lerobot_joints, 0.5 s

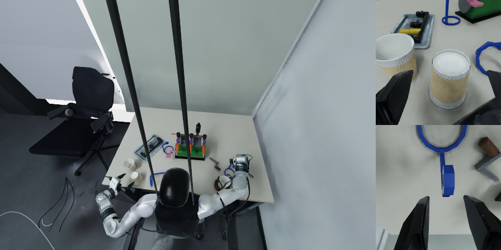R joints -92 -81 81 34 -100 -69 -26, 318 -338 126, 34 2 -94, -5 100 0, 34. L joints 35 49 43 14 -49 -10 -74, 149 336 101, 82 -47 -33, -50 -87 0, 81. Camera -124 -46 1026, 63 4 -77, 9 -100 2
{"right_j1.pos": -92.3, "right_j2.pos": -81.4, "right_j3.pos": 81.0, "right_j4.pos": 34.3, "right_j5.pos": -99.9, "right_j6.pos": -68.6, "right_j7.pos": -26.3, "right_grip.pos": 42, "left_j1.pos": 35.0, "left_j2.pos": 48.6, "left_j3.pos": 42.8, "left_j4.pos": 14.4, "left_j5.pos": -48.5, "left_j6.pos": -10.3, "left_j7.pos": -73.8, "left_grip.pos": 98}

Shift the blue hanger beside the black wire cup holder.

{"right_j1.pos": -88.2, "right_j2.pos": -77.0, "right_j3.pos": 81.5, "right_j4.pos": 38.9, "right_j5.pos": -100.4, "right_j6.pos": -62.3, "right_j7.pos": -28.1, "right_grip.pos": 42, "left_j1.pos": 28.4, "left_j2.pos": 47.7, "left_j3.pos": 35.1, "left_j4.pos": 12.4, "left_j5.pos": -43.7, "left_j6.pos": -9.6, "left_j7.pos": -66.3, "left_grip.pos": 100}
